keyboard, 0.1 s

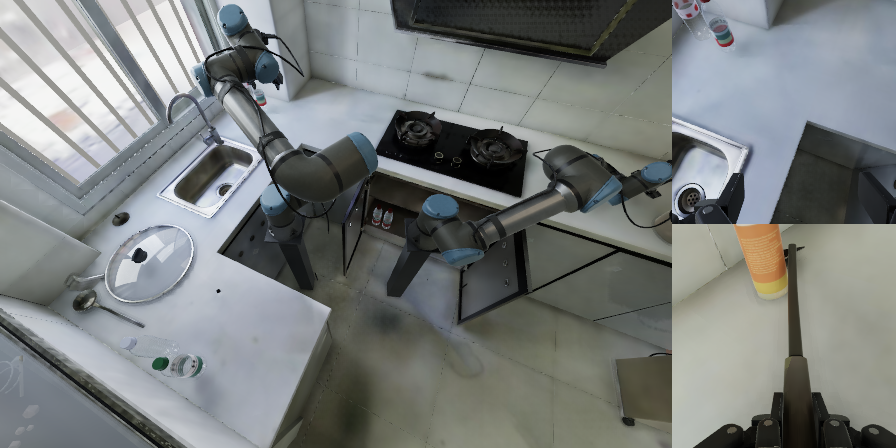R 1348 925 732, 69 66 30, 26 15 -95, 24. L -280 557 957, 2 87 49, 100 2 -7, 87. Camera 977, -2 85 52, 100 3 0

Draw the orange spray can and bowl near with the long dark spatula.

R> a6 x24
